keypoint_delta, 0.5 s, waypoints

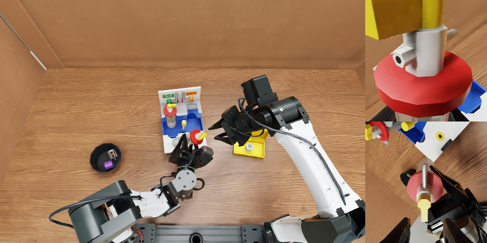R 96 639 294, -63 77 12, 51 52 -69, 32. L 15 735 310, 10 6 99, 77 62 -11, 38. Camera 923, -1 89 46, 100 1 0

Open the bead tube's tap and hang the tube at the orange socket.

R500500500501501496496497502 L498503499493498500509509499
